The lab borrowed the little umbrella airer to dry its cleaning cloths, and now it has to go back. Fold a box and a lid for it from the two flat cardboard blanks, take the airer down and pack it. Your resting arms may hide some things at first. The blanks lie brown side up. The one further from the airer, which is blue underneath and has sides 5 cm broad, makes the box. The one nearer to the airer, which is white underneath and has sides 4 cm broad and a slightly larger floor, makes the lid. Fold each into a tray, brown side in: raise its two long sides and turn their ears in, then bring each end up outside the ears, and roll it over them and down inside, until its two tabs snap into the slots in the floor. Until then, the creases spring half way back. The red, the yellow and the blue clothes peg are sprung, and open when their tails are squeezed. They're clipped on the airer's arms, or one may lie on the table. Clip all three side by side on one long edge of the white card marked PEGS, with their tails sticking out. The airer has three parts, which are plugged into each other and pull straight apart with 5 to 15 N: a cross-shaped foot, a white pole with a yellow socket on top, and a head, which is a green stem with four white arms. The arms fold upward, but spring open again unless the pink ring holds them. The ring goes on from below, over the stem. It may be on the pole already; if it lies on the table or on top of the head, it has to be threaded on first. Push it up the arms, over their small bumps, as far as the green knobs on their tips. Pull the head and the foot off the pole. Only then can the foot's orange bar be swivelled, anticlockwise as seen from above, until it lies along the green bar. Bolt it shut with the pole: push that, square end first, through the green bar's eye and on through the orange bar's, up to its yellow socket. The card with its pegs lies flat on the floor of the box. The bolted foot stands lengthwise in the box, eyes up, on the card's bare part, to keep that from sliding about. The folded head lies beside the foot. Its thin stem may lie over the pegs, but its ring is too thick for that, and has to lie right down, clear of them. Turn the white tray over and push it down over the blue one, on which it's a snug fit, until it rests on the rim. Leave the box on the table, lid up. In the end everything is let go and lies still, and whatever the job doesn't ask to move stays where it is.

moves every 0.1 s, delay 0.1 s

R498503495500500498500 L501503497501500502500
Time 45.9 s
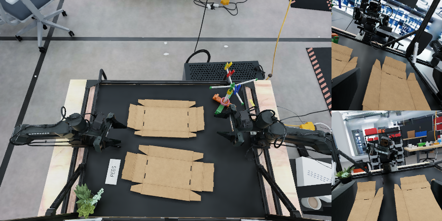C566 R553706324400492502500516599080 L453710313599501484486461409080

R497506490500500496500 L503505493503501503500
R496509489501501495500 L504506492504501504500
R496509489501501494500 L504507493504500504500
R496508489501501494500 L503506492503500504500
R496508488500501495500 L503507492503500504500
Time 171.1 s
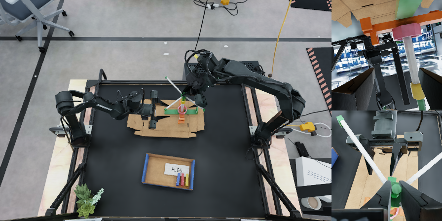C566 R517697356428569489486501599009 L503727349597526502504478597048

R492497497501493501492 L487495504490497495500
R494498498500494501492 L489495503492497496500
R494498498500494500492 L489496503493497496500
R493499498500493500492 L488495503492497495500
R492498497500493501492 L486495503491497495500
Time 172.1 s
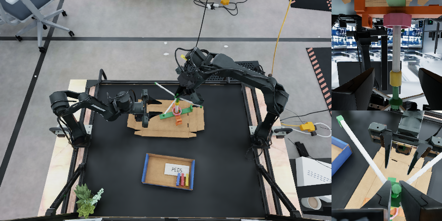C566 R510697354433569471460501592009 L494723351599514506494501600048

R486498495500487501492
R487498494500486500492
R488499495501485501492
R489501495501485501492
R493502497500490500492
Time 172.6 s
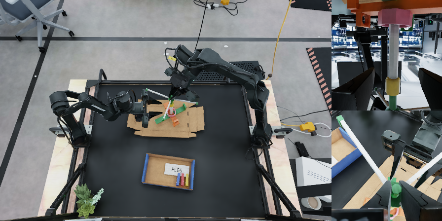C566 R503697351442568455440501580009 L494723351599514506494501600048

R497504499500496500492
R498506499
R497508499
R498507499
R498506500
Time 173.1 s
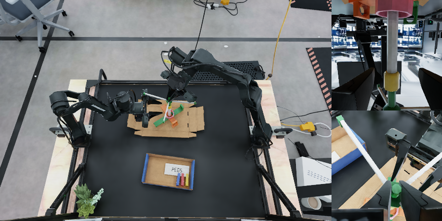C566 R501701350445568451435501576009 L494723351599514506494501600048

R499504500
R499503500
R500503500
R500503500
R500503500
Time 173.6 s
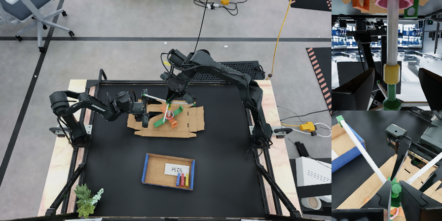C566 R501704350445568451435501576009 L494723351599514506494501600048

R500503500
R499503500
R500503500
R500503499
R500503500
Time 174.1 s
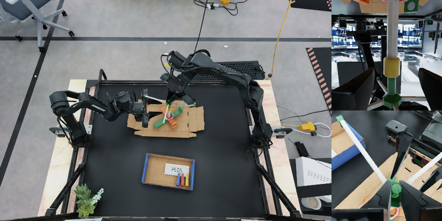C566 R501706350445568451435501576009 L494723351599514506494501600048

R500503500
R500503500
R500503500
hold
hold
